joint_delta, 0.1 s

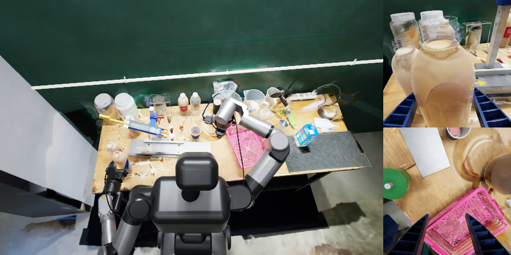R joints -107 -70 74 -100 -104 91 -100, 404 -182 288, 14 1 -99, 91 -39 13, 55. L joints 48 29 28 -123 -50 -21 -1, 291 435 162, 98 -5 -20, -5 -100 0, 72. Camera -181 -18 1344, 51 1 -86, -1 -100 -2

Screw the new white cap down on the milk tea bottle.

R500500500500500500500501 L451570457505483559447484
